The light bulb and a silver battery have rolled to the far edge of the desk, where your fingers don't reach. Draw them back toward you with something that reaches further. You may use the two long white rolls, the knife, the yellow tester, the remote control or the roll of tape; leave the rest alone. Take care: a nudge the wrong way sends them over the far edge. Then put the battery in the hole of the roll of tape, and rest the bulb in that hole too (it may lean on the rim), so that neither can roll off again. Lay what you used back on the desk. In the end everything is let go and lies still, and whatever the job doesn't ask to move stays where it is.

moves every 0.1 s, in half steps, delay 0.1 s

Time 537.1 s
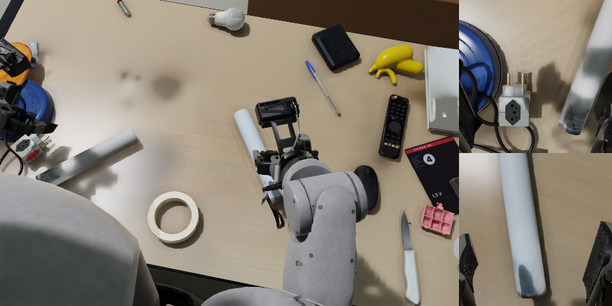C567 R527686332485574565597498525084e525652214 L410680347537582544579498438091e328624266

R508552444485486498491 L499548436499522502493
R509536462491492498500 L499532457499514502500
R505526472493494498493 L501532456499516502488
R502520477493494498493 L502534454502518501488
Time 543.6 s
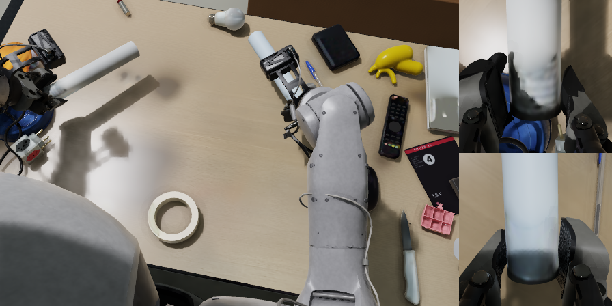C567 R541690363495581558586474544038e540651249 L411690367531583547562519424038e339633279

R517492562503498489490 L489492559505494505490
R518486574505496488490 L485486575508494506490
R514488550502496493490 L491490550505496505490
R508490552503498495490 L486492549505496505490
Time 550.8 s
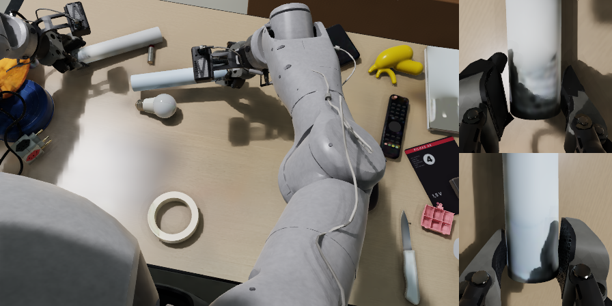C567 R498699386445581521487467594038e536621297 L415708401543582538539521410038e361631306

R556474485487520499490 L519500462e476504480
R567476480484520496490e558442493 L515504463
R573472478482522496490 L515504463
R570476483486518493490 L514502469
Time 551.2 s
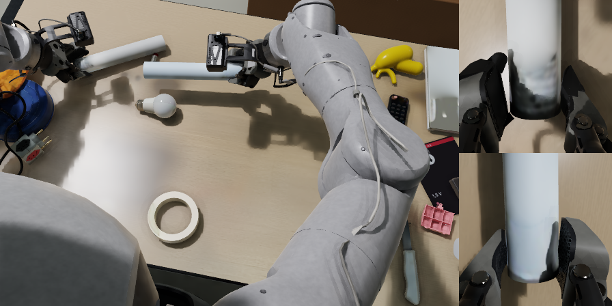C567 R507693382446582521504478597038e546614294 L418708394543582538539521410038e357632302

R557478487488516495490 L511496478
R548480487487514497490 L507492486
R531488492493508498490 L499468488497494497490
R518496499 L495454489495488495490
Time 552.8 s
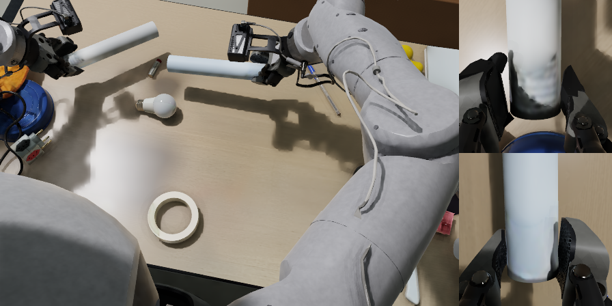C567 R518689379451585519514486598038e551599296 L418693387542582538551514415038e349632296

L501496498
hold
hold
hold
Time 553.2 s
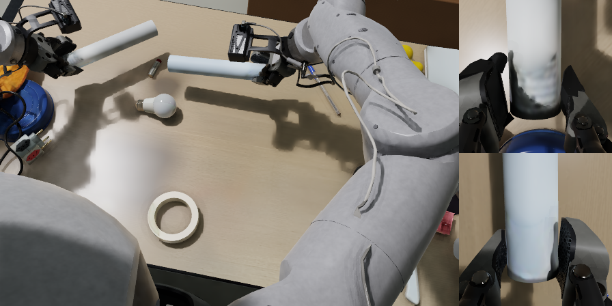C567 R519689379451585519515486598038e551599296 L418692386542582538552513416038e349632296

hold
hold
hold
R503502481499510502490 L496500470
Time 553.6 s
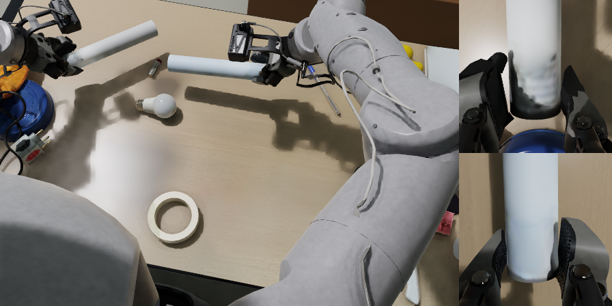C567 R518689379451585519515486598038e552598295 L418692386542582538552513416038e348632296

R506504461499520502490 L492500440498500499490
R511502466499514502490 L494504454
R511500466499514502490 L494504454498500499490
R512502461499522502490 L492500440497498497490
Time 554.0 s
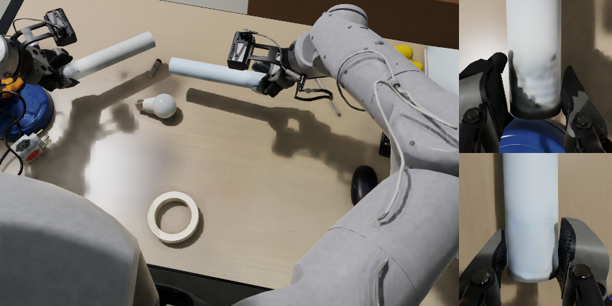C567 R519690374452584524525487596038e558597289 L416692378542583537553511416038e344631290

R513506447497524505490 L492504425
R515506446497524505490 L490504426497500497490
R514506444497522503490 L490504424497502497490
R512506445499522502490 L490504424495500497490
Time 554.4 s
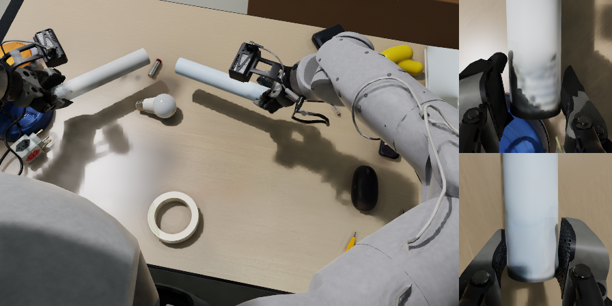C567 R520690365454583531541489591038e566596280 L415692364544582536553509416038e336628282

R513506447499524502490 L490504424
R512506445497524503490 L490502426497500497490
R512506445497524505490 L490504426495502497490
R512508443497524505490 L490504424495500497490
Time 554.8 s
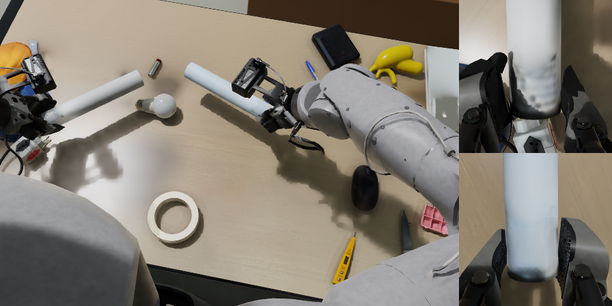C567 R522691355458582538556490582038e572595269 L413693349546582534554505416038e329622274

R513510443497524503490 L490504424
R512510443497524503490 L491504422495502497490
R512510443497524503490 L490514424
R511510441497524503490 L489524428495500497490
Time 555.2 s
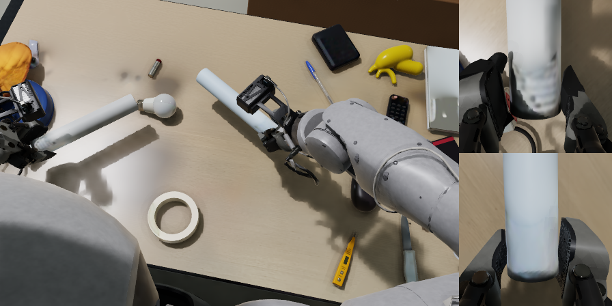C567 R524692345464582545570492571038e576595258 L411693334548582533554502416038e323614268

R510508444497524505490 L490528432
R511510439497526505490 L493548458
R511510435497528505490 L499568480
R508508446495522503490 L500558492
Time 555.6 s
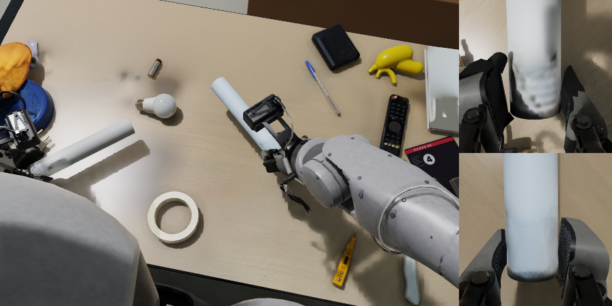C567 R527694334470581550582495557038e578595248 L409700325548582531554500416038e321611264

R510512444497524505490 L501542498
R510516437497530505490 L502534501
R508518444495522503490 L501526498
R502528470499508502490 L503512497
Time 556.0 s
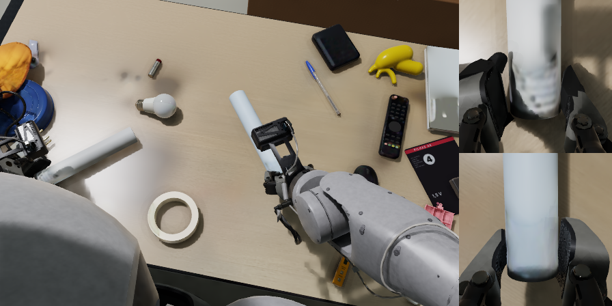C567 R528696323478581554591498541038e578595240 L409709324548582531554500416038e324617263

R503538487500504500490 L501504498
R502544485
R499534490498502501490
R502528491
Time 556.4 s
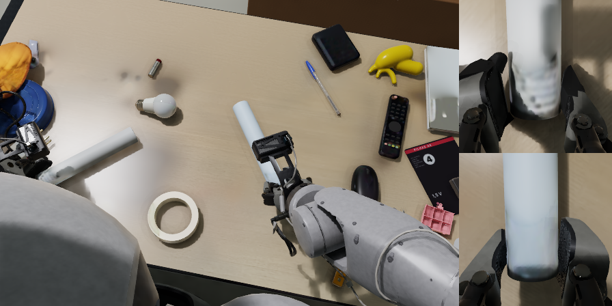C567 R529702321479581554593499538038e578596241 L409709324548582531554500416038e324618263

R502516493
R501514496
R500514500
R501516498e498512501
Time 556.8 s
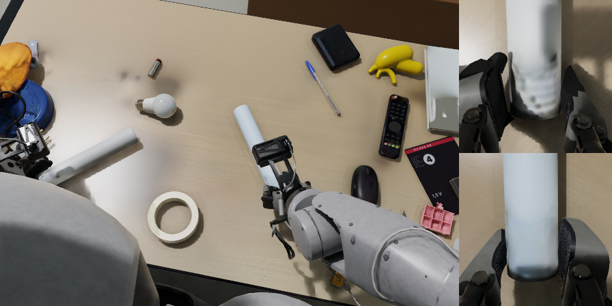C567 R529705320479581554593499537038e578597243 L409709324548582531554500416038e324618263

R501514498e498512499
R503516495
R501516496
R500510500
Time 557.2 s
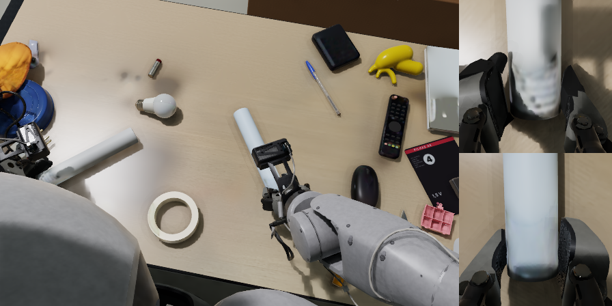C567 R529708320479581554593499537038e578599244 L409710324548582531554500416038e324618263

R501508498498500501519 L500502500500500500519
R501504498498500501519 L500502500500500500519
R501502498499500498516 L500500500500500500516
hold
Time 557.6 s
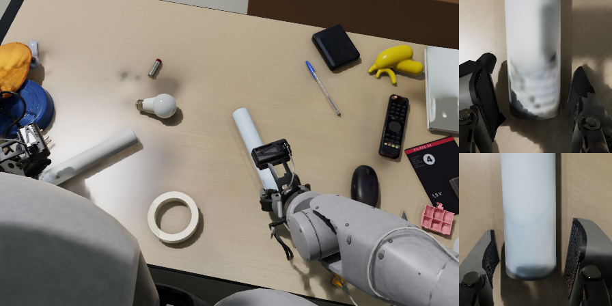C567 R529709320479581554593499537054e578600245 L409710324548582531554500416053e324618263

hold
hold
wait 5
R500482500 L501466502
R500462500 L501432504
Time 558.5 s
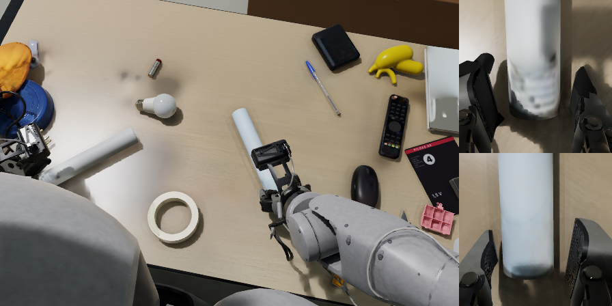C567 R529708320480582554593499537055e578599244 L410709324548582531554500416055e324618263

R503446505 L518440528500494500500
R503444505 L531464547498488501500
R503444505 L540470557500486500500
R503456505 L543482561502486499500
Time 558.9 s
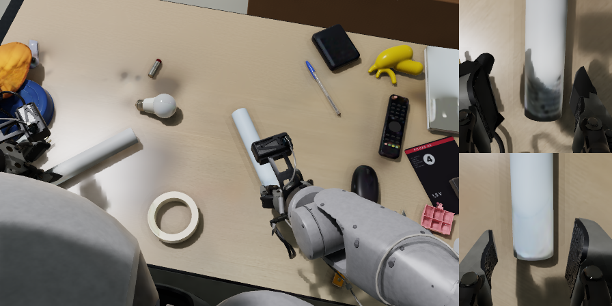C567 R528699319479582553593499537055e578596239 L413699330546583533559499419055e325619266

R505468505 L546494562500486500500
R505476503 L544500563498486501500
R503482503 L530496544499490498500
R503490503 L530498542500490500500
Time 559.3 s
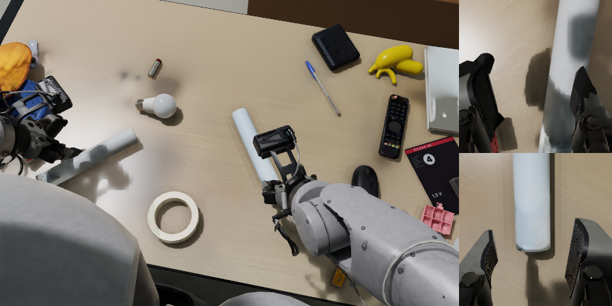C567 R529693319479582554593499537055e578594235 L421697342542583537566499425055e335630271

R502496501 L534504551499486502500
L546500562498486501500
L532500541498492499500
L530498544500490500496
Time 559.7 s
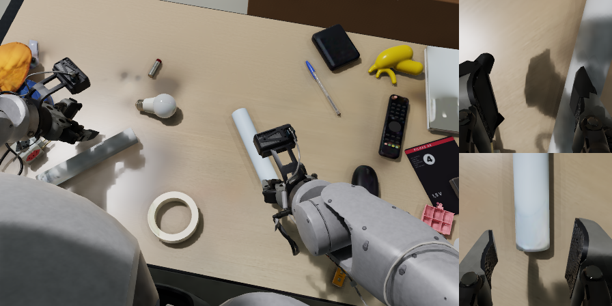C567 R529693320480582554593499537055e578594234 L428697352538584539572499431055e344638277

L534502551499486502500
L545500560498486501500
L532500541500492500500
L530500542500492500500
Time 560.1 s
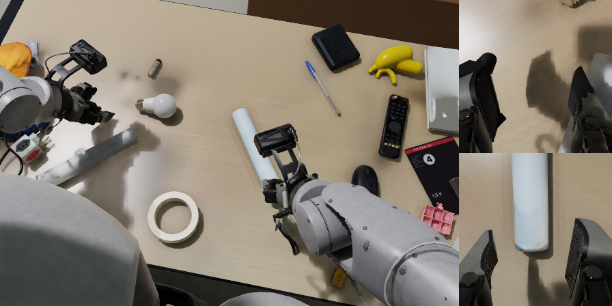C567 R529693320480582554593499537055e578594234 L435697362534584542578499438052e354642284

L534504551498488501500
L543500559498486501500
L529500540498490501500
L531500539498490501500
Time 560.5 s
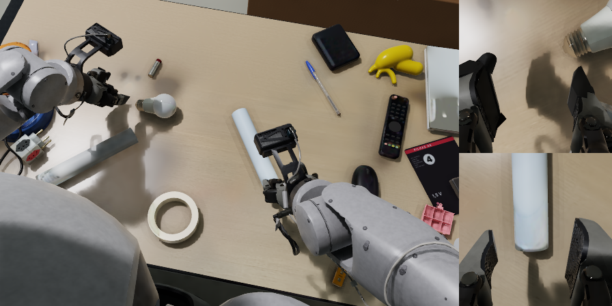C567 R529693320480582554593499537055e578594234 L441697372531585544583499444052e365643291

L534502551497488503500
L545500560499486502500
L530498542500490500500
L531500539498492501495
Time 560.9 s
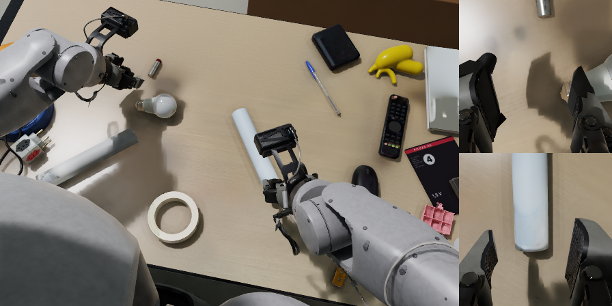C567 R529693320480582554593499537055e578594234 L448697381526585545587499451052e376643298

L531502547499488502495
L533498547500488500500
L528500536498492501500
L517502524498494501500
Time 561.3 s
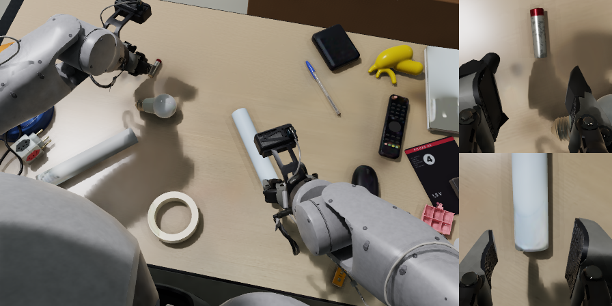C567 R529693320480582554593499537055e578594234 L454698390522586546591499458047e385640304

L514502523
L512508520500496500500
L510508516498494501500
L509506512
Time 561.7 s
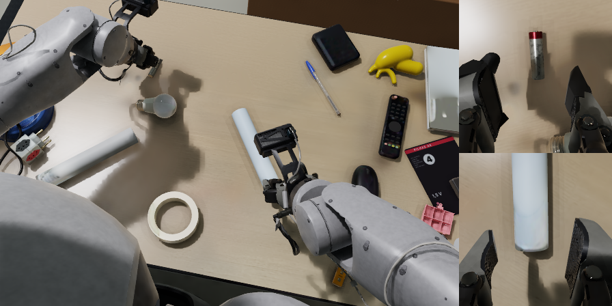C567 R529693320480582554593499537055e578594234 L457698394520586546592499461047e391637307

L507504511
L506504509500498500500
L506504509
L506504509500498500500
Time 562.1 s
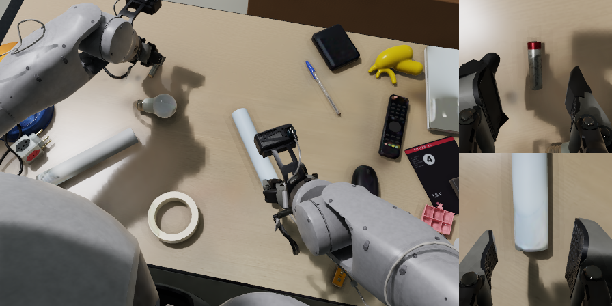C567 R529693320480582554593499537055e578594234 L458699396519586546593499462047e394636308

L506506509
L505504505
hold
hold
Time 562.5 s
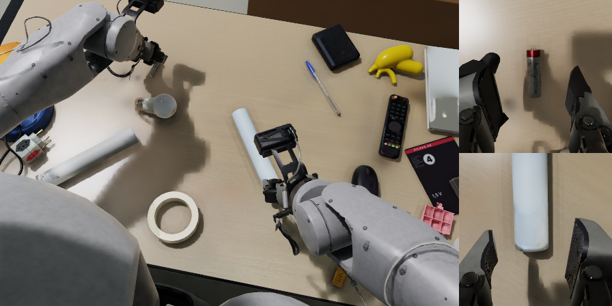C567 R529693320480582554593499537055e578594234 L459700398519586547593500463047e396635309

hold
L497516497500500500492
L495530495500502500492
L494530493498502501495
L497524495498500501495
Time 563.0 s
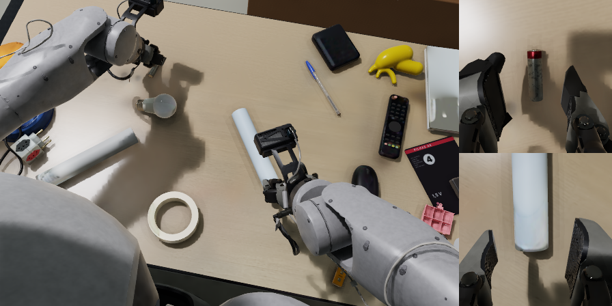C567 R529693320480582554593499537055e578594234 L458703398519586547593500462040e397635308

L501522496500500500495
L499522496
L499518496
L499514498
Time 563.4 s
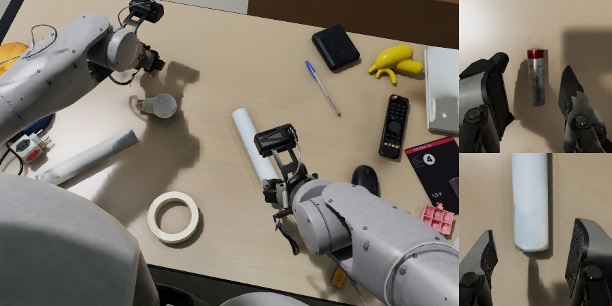C567 R529693320480582554593499537055e578594234 L458707397519586547593500462036e397636308

L501512498
L499512498
L501512498
L499512498
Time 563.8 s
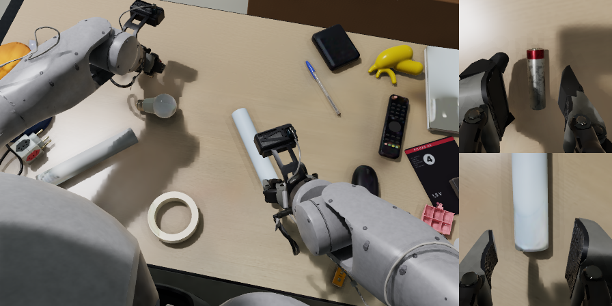C567 R529693320480582554593499537055e578594234 L458709397519586547593500462036e398636308

L501506498498500501489
L500502500498500501489
L502500499500500500493
hold
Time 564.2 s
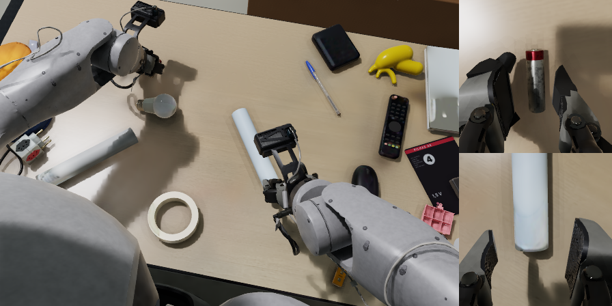C567 R529693320480582554593499537055e578594234 L458710397519586546593500462026e399635308

hold
hold
hold
L500500500500500500475
L500500500500500500475
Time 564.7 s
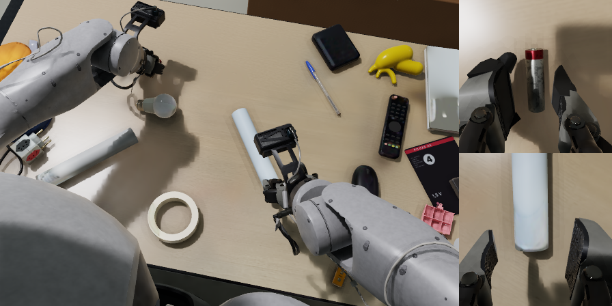C567 R529693320480582554593499537055e578594234 L458710397519586546593500462019e399635308

L500500500500500500487
L500500500500500500488
L500500500500500500488
L500500500500500500488
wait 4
L500470500
L500440500
L499448504
